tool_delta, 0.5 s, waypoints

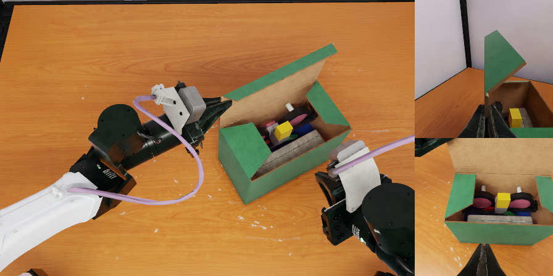R 163 588 183, -38 58 72, 88 0 48, 0. L 17 593 317, 88 0 47, 47 3 -88, 2. Camera 850, -2 92 40, 100 2 0

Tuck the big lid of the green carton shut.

R487476533499512501500 L487540496501499559498
